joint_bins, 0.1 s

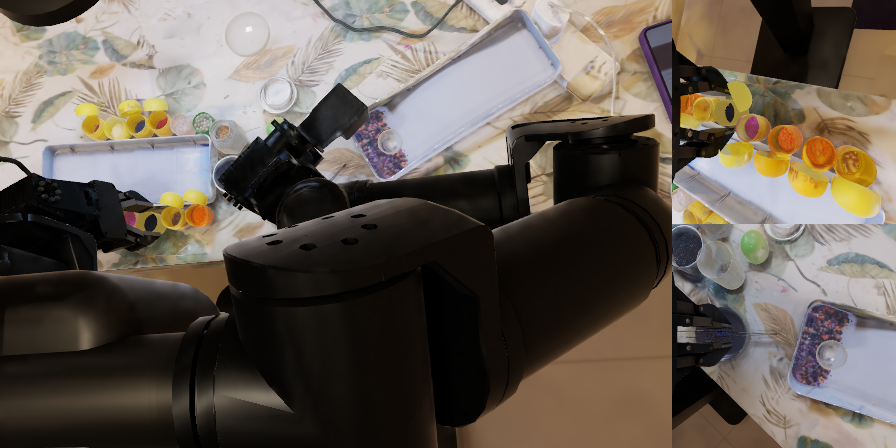R joints -25 -46 88 -130 -120 -44 -84, 194 -109 37, 0 0 -100, -75 -67 0, 17. L joints 10 39 -55 -138 119 -78 75, 184 136 49, 4 -20 -98, 97 23 0, 40. Camera 35 -278 811, 15 17 -97, -7 -98 -18

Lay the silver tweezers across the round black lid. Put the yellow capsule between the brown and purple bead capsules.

123 122 125 119 125 132 123 43 118 135 118 120 114 120 147 96
